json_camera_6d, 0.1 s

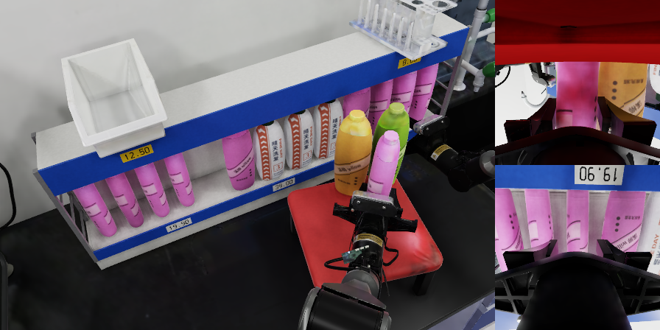R 408 -101 1085, -44 -57 69, -89 39 -24, 55. L 277 58 866, 34 -67 66, -94 -18 30, 45. Camera 905, -10 -70 -71
{"right": {"position": [0.408, -0.101, 1.085], "rotation": [0.133, 0.722, 0.679, -0.890, 0.388, -0.238], "gripper": 0.055}, "left": {"position": [0.277, 0.058, 0.866], "rotation": [0.084, 0.720, 0.689, -0.938, -0.176, 0.298], "gripper": 0.045}}

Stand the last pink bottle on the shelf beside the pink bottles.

{"right": {"position": [0.408, -0.101, 1.085], "rotation": [0.133, 0.722, 0.679, -0.890, 0.388, -0.238], "gripper": 0.054}, "left": {"position": [0.263, 0.050, 0.848], "rotation": [0.089, 0.717, 0.691, -0.941, -0.168, 0.295], "gripper": 0.034}}
